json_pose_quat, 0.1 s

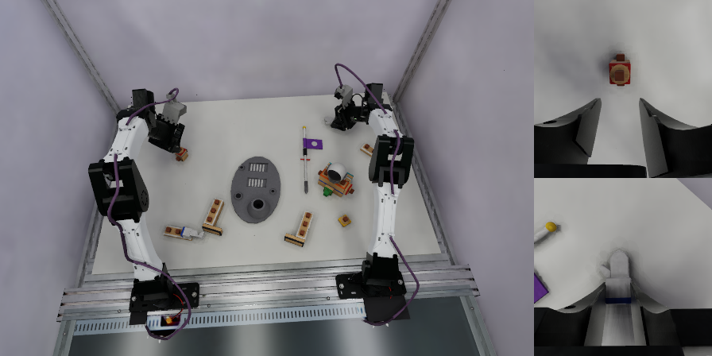R 619 -300 20, 55 61 -57, 73 -68 -3, 30. L 481 305 99, 42 -26 -87, -53 -85 -1, 49. Camera -179 4 974, 50 -2 -86, -6 -100 -1
{"right": {"position": [0.619, -0.300, 0.020], "rotation": [0.197, -0.815, -0.348, -0.419], "gripper": 0.030}, "left": {"position": [0.481, 0.305, 0.099], "rotation": [0.065, 0.928, -0.271, 0.248], "gripper": 0.049}}

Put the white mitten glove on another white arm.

{"right": {"position": [0.583, -0.310, 0.053], "rotation": [0.205, -0.784, -0.408, -0.421], "gripper": 0.000}, "left": {"position": [0.481, 0.307, 0.098], "rotation": [0.064, 0.928, -0.272, 0.248], "gripper": 0.050}}
